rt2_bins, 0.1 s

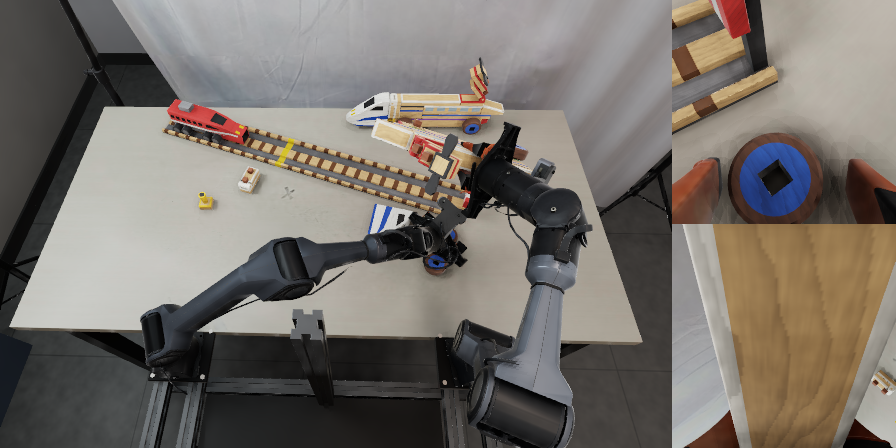R 283 -253 331, 83 37 -43, -54 29 -79, 31. L 289 -290 24, 45 -54 -71, -77 -64 0, 71. Camera -192 -49 903, 50 3 -86, 3 -100 -2

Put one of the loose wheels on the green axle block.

0 128 128 128 128 128 128 210 128 128 128 128 128 128 71
